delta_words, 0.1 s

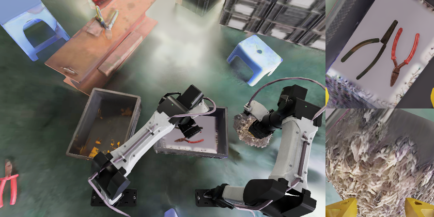R 392 669 204, 4 99 12, 76 -11 65, 43. L 108 686 237, 31 93 18, 50 0 -87, 94. Camera 877, 1 92 39, 100 -1 0

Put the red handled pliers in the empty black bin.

R close 43 L down 26 near 7 tipnear 2 cw 5 tipleft 4 close 41
